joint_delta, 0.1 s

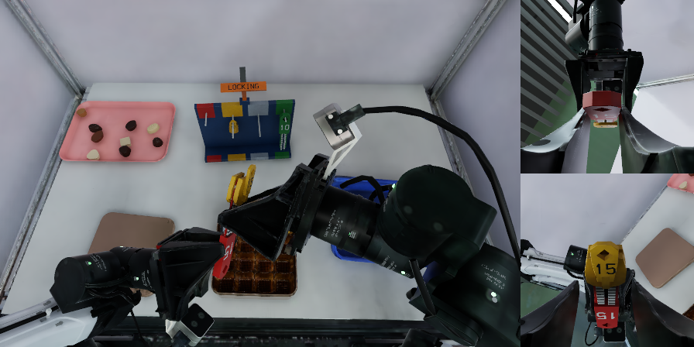R joints 51 58 64 -11 -12 44, 172 1 403, 45 89 -7, 62 -37 -70, 45. L joints -46 67 18 81 49 107, 131 26 356, -15 -92 35, 62 -36 -69, 26. Camera 27 -23 737, 49 1 -87, 1 -100 0

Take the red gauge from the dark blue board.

R491503511497493500501 L500500500499500500474
